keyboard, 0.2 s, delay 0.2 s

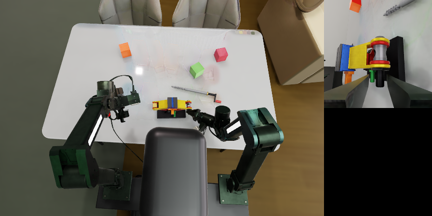R 135 874 290, -76 44 49, 51 86 1, 29. L -189 797 312, 20 91 37, -24 -32 92, 63. Camera 949, -1 94 34, 100 1 0

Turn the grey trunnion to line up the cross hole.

-
